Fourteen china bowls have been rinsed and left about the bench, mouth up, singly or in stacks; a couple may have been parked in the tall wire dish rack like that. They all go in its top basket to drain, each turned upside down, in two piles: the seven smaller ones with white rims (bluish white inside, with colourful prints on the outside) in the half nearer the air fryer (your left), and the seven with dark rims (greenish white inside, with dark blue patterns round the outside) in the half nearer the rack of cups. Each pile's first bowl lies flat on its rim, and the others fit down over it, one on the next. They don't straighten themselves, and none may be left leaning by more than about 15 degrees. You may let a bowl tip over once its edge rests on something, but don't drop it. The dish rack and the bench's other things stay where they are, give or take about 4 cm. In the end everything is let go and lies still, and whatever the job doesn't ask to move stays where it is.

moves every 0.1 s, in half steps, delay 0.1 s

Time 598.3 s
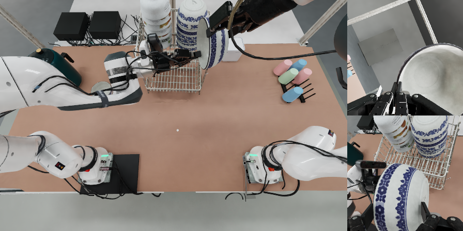C569 R531573342458583537590531531077e647566250 L525601353598482509487410459004e383564271

hold
hold
hold
hold
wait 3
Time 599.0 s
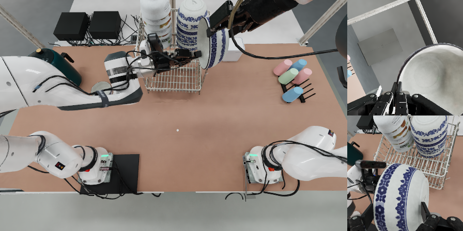C569 R531573342459583537590531531077e647566250 L525601353598482509487410459004e383564271

hold
hold
hold
hold
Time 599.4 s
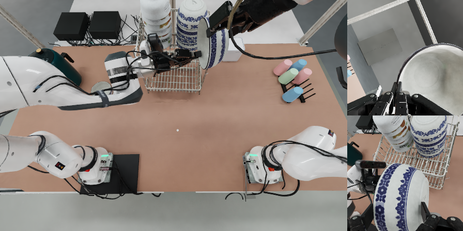C569 R531573342459583537590530531077e646566250 L525601353598482509487410459004e383564271

hold
L498500500500500500536
L498500500500500500536
L498500500500500500535
R500496504 L496508500500498502522
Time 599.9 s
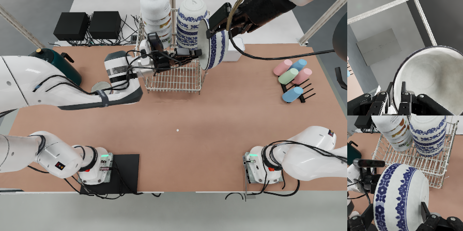C569 R531574342460584537591530530077e646566251 L525600353598480509486410459024e383564271

R502490504 L496514498498498504509
R502486502 L498516496
R502486500 L498516496
R502486500 L498516496
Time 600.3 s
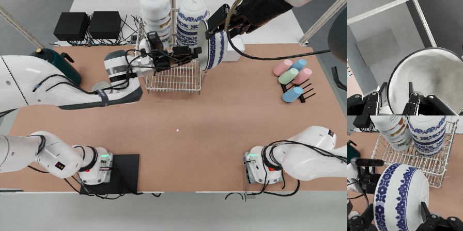C569 R531574342460584537591530530077e646566251 L525600354598480509486410458039e383564271

R502490500 L498512496
R504494498 L498506496
R504498498 L500502496
R504500498 L500498496
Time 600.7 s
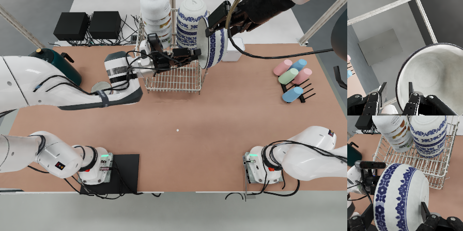C569 R530573342459583537590530530077e646566251 L525602354598482509487410459039e383564271

R508502500 L486500496
R512502500 L474502494
R526504500498498496490 L446506492
R540504500498496494490 L422508492
